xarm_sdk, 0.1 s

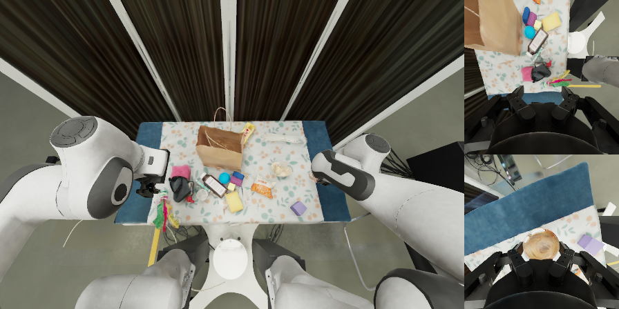R 439 -409 119, 1 0 -100, -96 29 -1, 77. L 333 262 313, 1 0 -100, -100 -1 -1, 85. Camera 208 -3 867, 38 3 -93, 5 -100 -1
right.set_servo_cartesian([439.4, -408.6, 119.5, -179.5, 0.0, -106.9])
right.set_gripper_position(767)
left.set_servo_cartesian([333.5, 262.0, 313.4, -179.5, 0.0, -89.3])
left.set_gripper_position(850)

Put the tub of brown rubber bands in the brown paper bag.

right.set_servo_cartesian([442.6, -386.0, 182.3, -180.0, 0.0, -94.9])
right.set_gripper_position(368)
